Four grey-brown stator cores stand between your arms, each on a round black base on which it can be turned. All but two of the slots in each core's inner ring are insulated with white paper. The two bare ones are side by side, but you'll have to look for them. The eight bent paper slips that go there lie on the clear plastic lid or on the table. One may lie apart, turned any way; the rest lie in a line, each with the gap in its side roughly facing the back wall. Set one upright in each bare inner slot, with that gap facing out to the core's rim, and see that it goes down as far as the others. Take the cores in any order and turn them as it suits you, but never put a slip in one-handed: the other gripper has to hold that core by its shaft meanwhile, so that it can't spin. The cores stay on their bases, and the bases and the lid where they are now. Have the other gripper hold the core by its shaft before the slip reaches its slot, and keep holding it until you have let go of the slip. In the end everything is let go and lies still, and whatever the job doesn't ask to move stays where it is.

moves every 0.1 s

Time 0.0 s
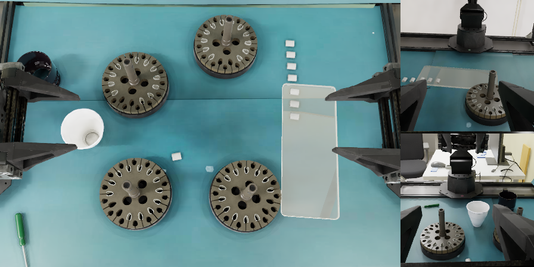C574 R548618289400495499499498600065 L464624292600503503503498400065

R501509509498503496460 L507504508499497505473
R502517517496506492460 L514508515499495510473
R504525526494510488471 L522509524498492515485
R505528530493512486490 L527507530497491517500
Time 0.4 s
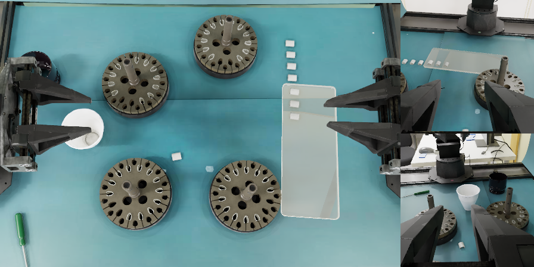C574 R549624295400505507508504600023 L469629297598517509509498400038

R504521522495509490500 L521504522498493512500
R503520521495509490500 L521504523498494511500
R503522523494509489500 L525503526497493512500
R503520521495508490500 L523502525497493511500
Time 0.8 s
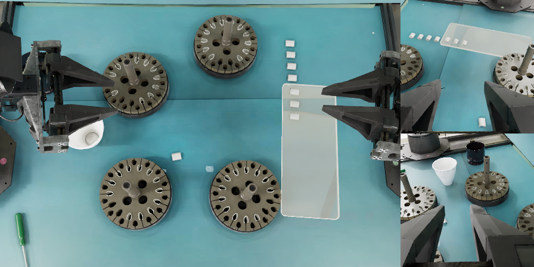C574 R551632303404519518520509598022 L476633305593534516518497402038

R503518521495508490500 L523502526496494511500
R502518521494509490500 L526502527496494511500
R501516521494508491500 L525503528496493511500
R501512521494508492500 L526502529496493510500
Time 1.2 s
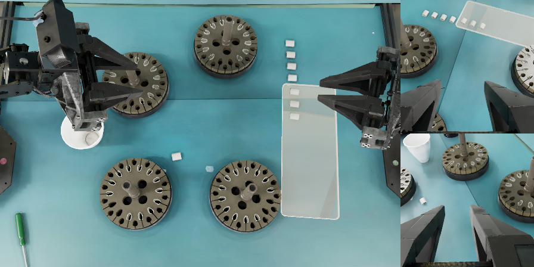C574 R553641310409533527532513594022 L484637314584550521526496404038

R501511521493508492500 L527502530496494510500
R501511521493508491500 L528503532496493510500
R499504515495505495500 L519498523498495506500
R499504514495505496500 L520498522498496506500
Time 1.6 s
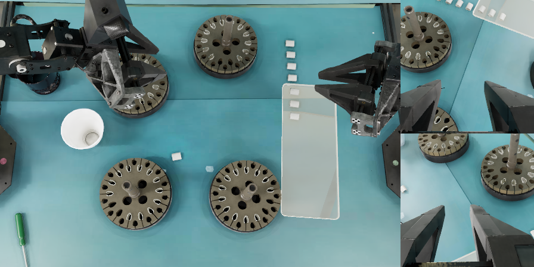C574 R554646316416544532542516589022 L492641322575562523533496406038

R499506516494506495500 L524498526497495507500
R500509519493508493500 L527501531496494508500
R499504515496506495500 L519497524498495505500
R499503514496505495500 L520497524498496504500
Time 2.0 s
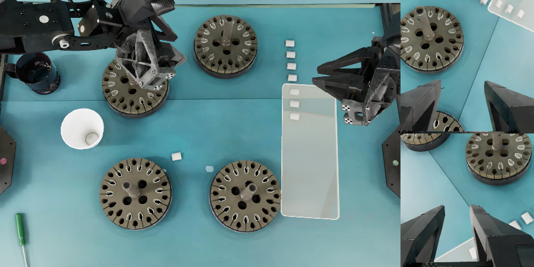C574 R555651321423554534550519584022 L499645330567571524538496408038

R499506515495506494500 L524497526498496505500
R500508519494508492500 L527499532497494507500
R499504515496505495500 L519495523498496504500
R498504514496504495500 L519496523498496504500
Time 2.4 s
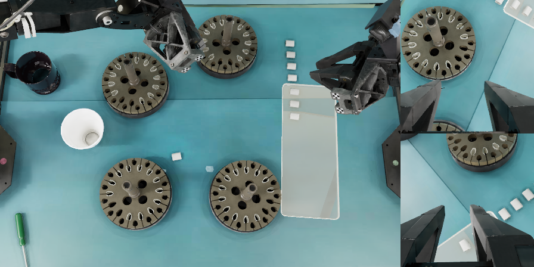C574 R556656325431563535559520579022 L507649338558578524543496410038

R499506517494506495500 L522497527498495505500
R500509518493507493500 L526500531497494507500
R499503514496506495500 L519495523499495504500
R498504514496505495500 L518496523499495505500
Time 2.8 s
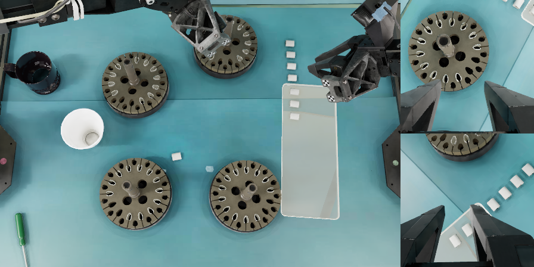C574 R557660330440572534566521572022 L514654346548585524548498412038

R499506517495506494500 L521499525498495506500
R500509519493507493500 L524502529497494508500
R501512523490509492500 L520501526498494507500
R501515525488510491500 L515502521498495505500
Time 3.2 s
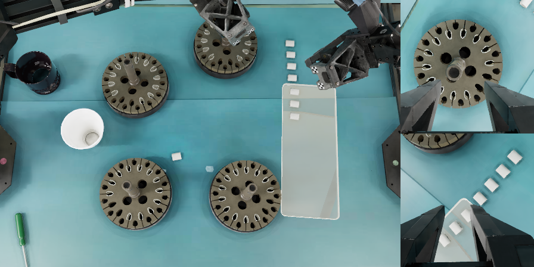C574 R558666336452582531575521563022 L521661354535591522553500415038

R502517527487512490500 L509494513500497501500
R501518527486512490500 L504485508501498498500
R500518525486511490500 L502480505502498496500
R501517525486510491500 L502479505502498496500
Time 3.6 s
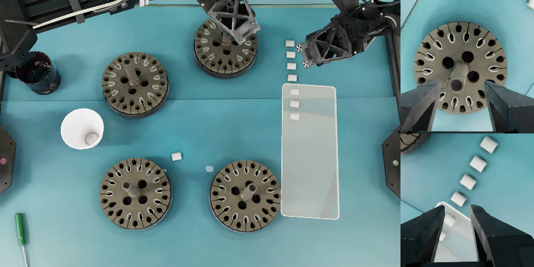C574 R560675344468593520586519547022 L523664356532592522554501416038

R500509517491507494500 L502481504501499496500
R499507514492506495500 L502480504502499496500
R498508513492506495500 L500483504501499497500
R499508514492506495500 L500485502
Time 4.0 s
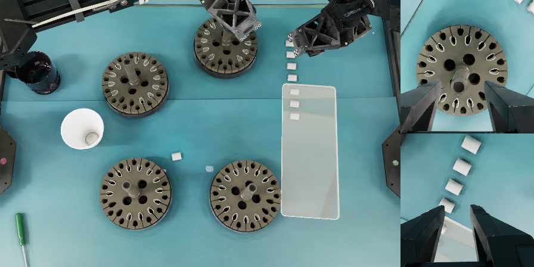C574 R561681348478597510591517537022 L523662356533592522555501416038

R498502510495504498500 L500486502
R498500509497503499500 L501491500
R496500508498503499500 L501495499
R497501508497502499500
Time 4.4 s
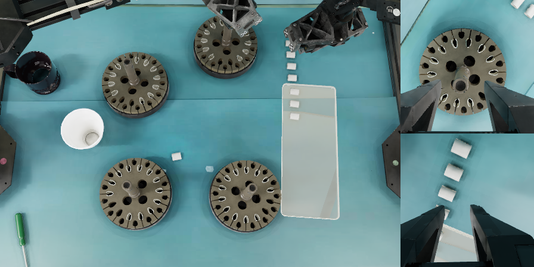C574 R561684349482598504594515532022 L523659357534591523555500416038

R498500508498502499500
R498500508498502499500
R498500507498502499500
R497499507
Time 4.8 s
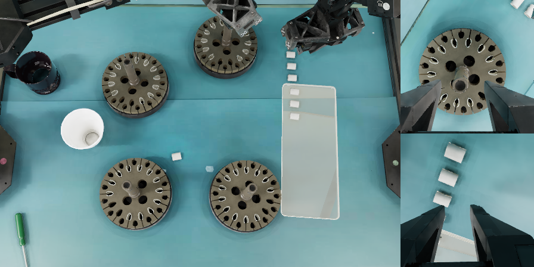C574 R562687351486599500595514529022 L523659357534591523555500416038

R497496507497523501500
R497494506494545502500
R497492505493556502500
R497493504493558502500
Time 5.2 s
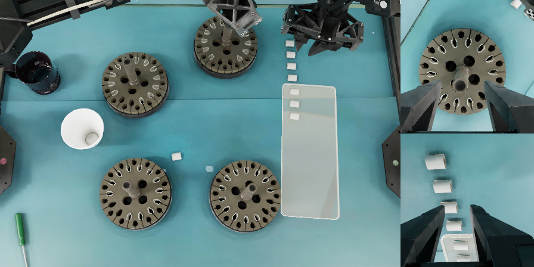C574 R562688351486599500595513472022 L523659357534591523555500416038

R497492505493558502500
R497492504493558502500
R497492504493558502500
R497492504493558502500
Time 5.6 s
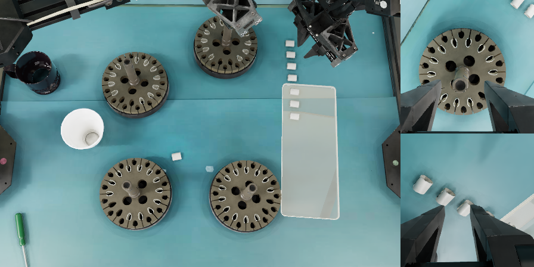C574 R562688351487599500547506412022 L523659357534591523555500416038

R497493503493557502500
R497492503493558502500
R497492503496536502500
R497492502499514502500
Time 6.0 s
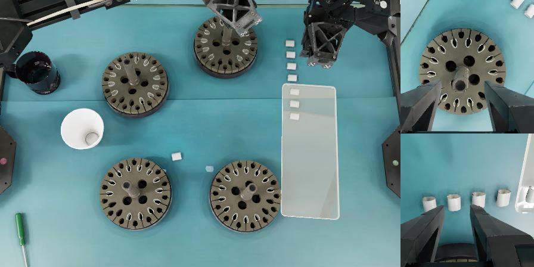C574 R562688351487599500490498401022 L523659357534591523555500416038

R497492503
R497492503
R497492503
R497492503
R498493502
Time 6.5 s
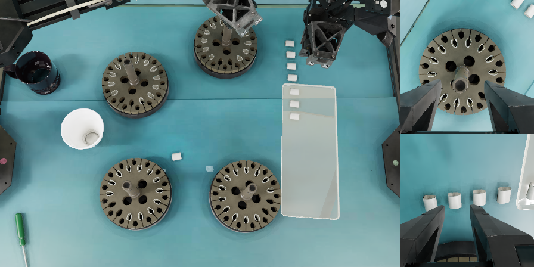C574 R561687352486599500489499401022 L523659357534591523555500416038

R499494502
R500497501
R500498500
hold
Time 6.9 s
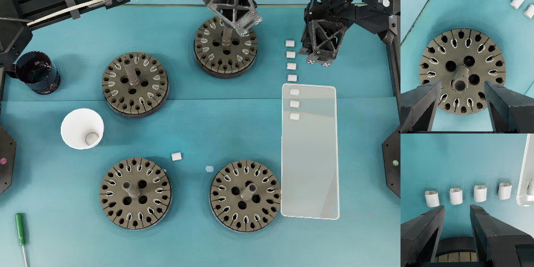C574 R561686352485599501488499401022 L523659357534591523555500416038

hold
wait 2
R499504500500499499500 L498516501
R498506501 L499526501
R498508501 L497534501
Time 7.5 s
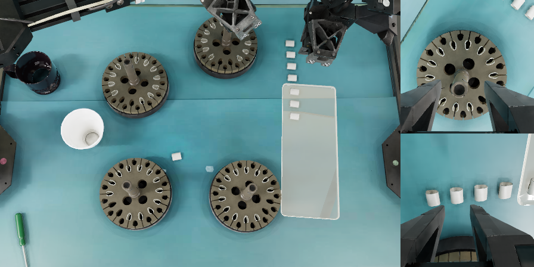C574 R561686352485599501488500401022 L524662357536590523555500416038

R498508501 L496528501
R497511500500498500500 L495527502
R496514501500497500500 L495527501
R497518500 L496523501
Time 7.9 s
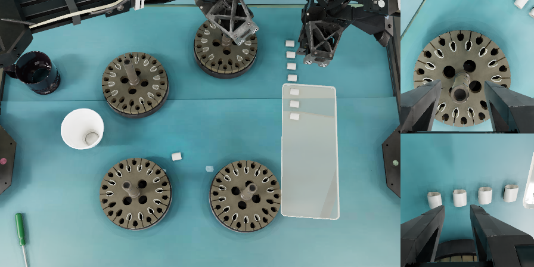C574 R560689353485599502489500401022 L523666357537590524554500416038

R499517498 L496520500499500503500
R500515497 L496518500499500503500
R501512496 L496516500499499503500
R502513495498498498500 L496517500498499503500
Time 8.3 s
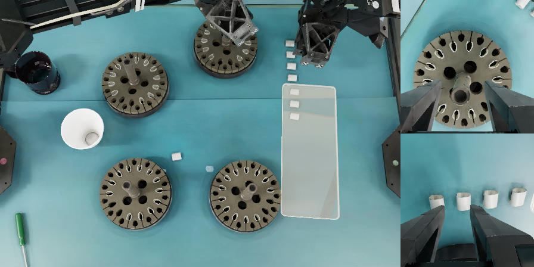C574 R559691354484599503490501401022 L523667357537590524555500416038

R503515494498498498500 L496515499498500503500
R502516494 L496512500
R502516495 L497508501
R504514493 L499504500
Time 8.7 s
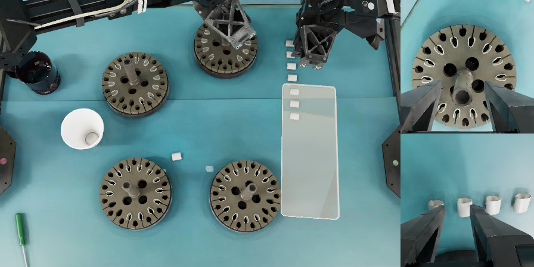C574 R559694355484599503490501400022 L522671357535591523555500416038

R504511493 L499502500
R504509493
R504509493
R504508493
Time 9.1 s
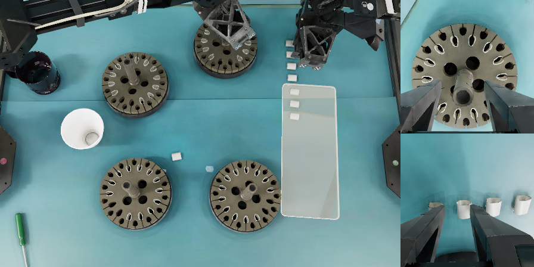C574 R559694354484599502490501400022 L522671357535591523555500416038

R503508493
R502506494
R502504497
R501502498
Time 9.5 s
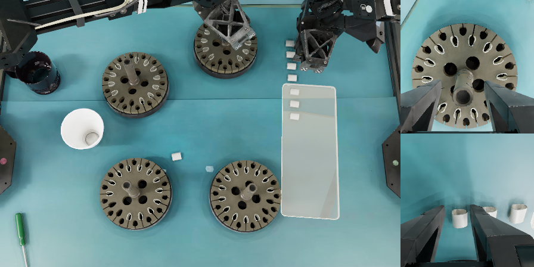C574 R560696353485599501491500400022 L522671357535591523555500416038

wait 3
R500502499
R499502499
hold
hold
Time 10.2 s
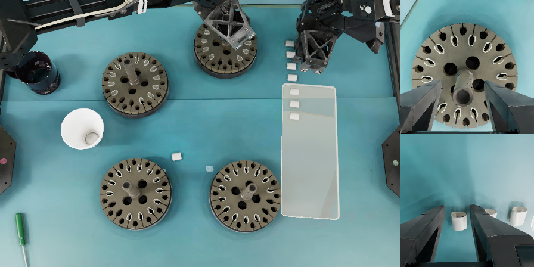C574 R560697353486599501491500400022 L522671357535591523555500416038

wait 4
R498497500
R496495500
R496495500
R495494502
R496494504
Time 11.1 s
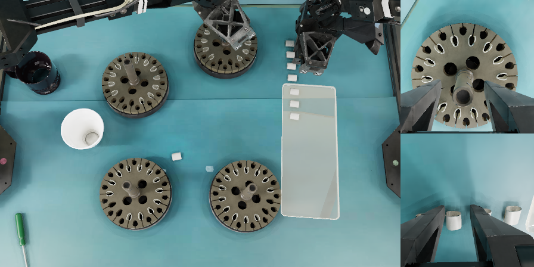C574 R560697352486599500492498400022 L522671357535591523555500416038

R497496504
R497498505
R497499505
R498500505
R497500505
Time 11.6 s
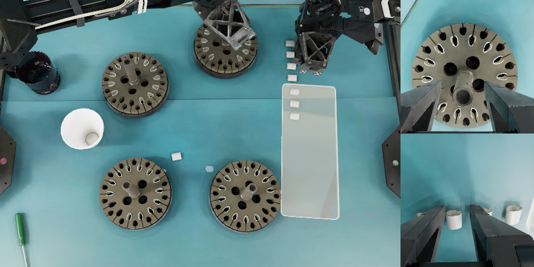C574 R559697352486599500492499400022 L522671357535591523555500416038

R498500504
R498500503
R498500504
R498500504501501500479 L501500500500500500462
R499500504501501500479 L501500500500500500462
R499500503500501500491 L501500500500500500477
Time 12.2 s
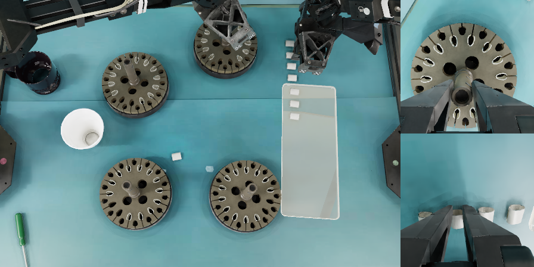C574 R559697352486599501492500400008 L522671357535591523555500416016

R498500502500501500493 L500500500501500500485
R499500503500501500493 L500500500500500500485
R499500502500501500493 L500500501500500500485
R499500502
R499500502
R499500503
R499500503
R499500502
R499500503
R499500503
R499500503
R498500503
R499500502
R499491502 L501499500501507500490
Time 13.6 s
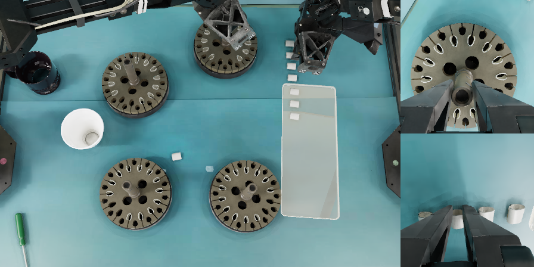C574 R559697352486599500491499400008 L522671357535591522554500416016

R499483502 L501499499501515500490
R498470503 L500500499500512500490
R497458506 L500501499500505500490
R497467506506478502493
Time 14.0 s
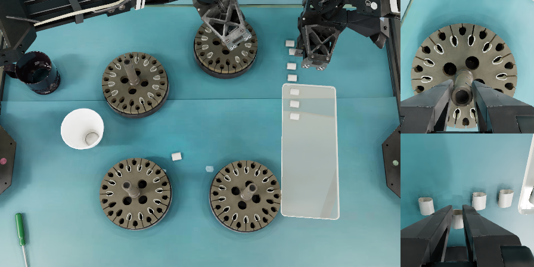C574 R560689351487599499495498400008 L523671357537591519544500410016

R498481506509457502493
R498490505510446501493
R498491506510444501493
R498491507511444501493
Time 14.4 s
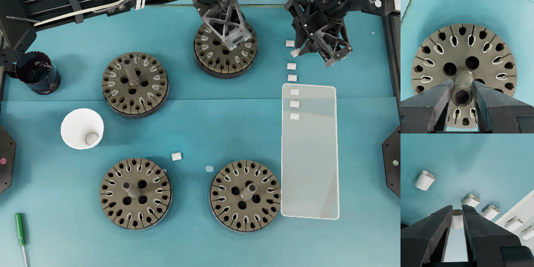C574 R560688351487599499560507420008 L523671357537591519544500410016

R498492507511444501494
R497492507511444502493
R497491508511443502493
R497491507511443502493
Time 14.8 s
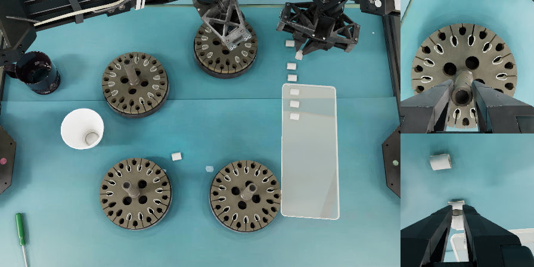C574 R560688351487599499598513484008 L523671357537591519544500410016

R497492507511444502493
R495489508514463504493
R493484508517482507493
R492483504519490510493
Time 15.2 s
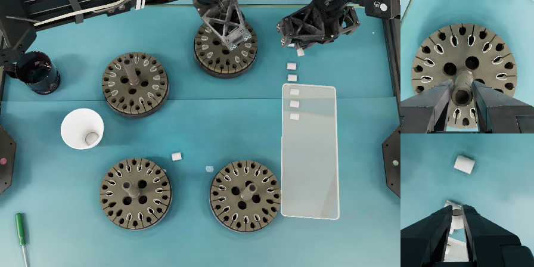C574 R558686352481598507594516529008 L523671357537591519544500410016

R491484500519490510493
R490484499519490510493
R488484499519489510493
R486486498519488510494
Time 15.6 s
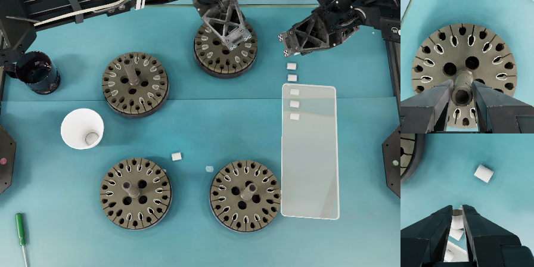C574 R555682351469592524588518544008 L523671357537591519544500410016

R484487496519488511493
R482488495518488511493
R480488494517487511493
R478488495517487511494
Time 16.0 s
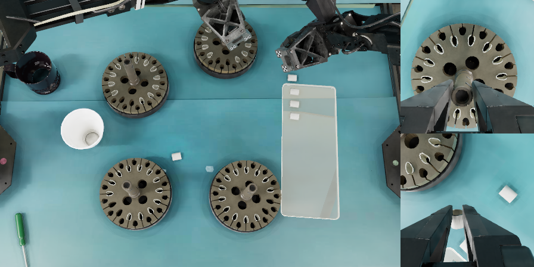C574 R548679349454581535577517562008 L523671357537591519544500410016

R477488494517488511493
R474489494516488512493
R472490493516487512493
R470494493515486512493
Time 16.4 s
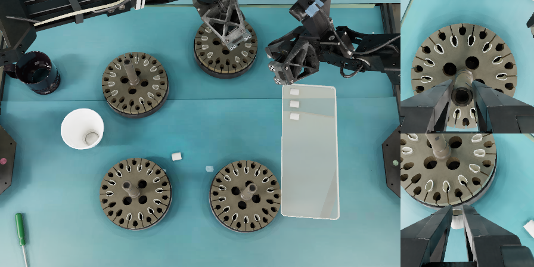C574 R539677346438567542564513576008 L523671357537591519544500410016

R469495494515485512493
R468497494515486512493
R467497496515488513493
R467498498514489513493
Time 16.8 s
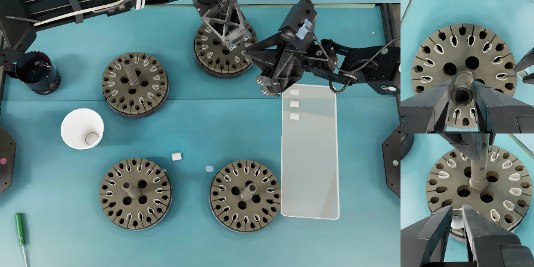C574 R528677344423550540549506587008 L523671357537591519544500410016

R469497501512491513493
R473494505510493512493
R477493506507495509493
R480493507505497507493
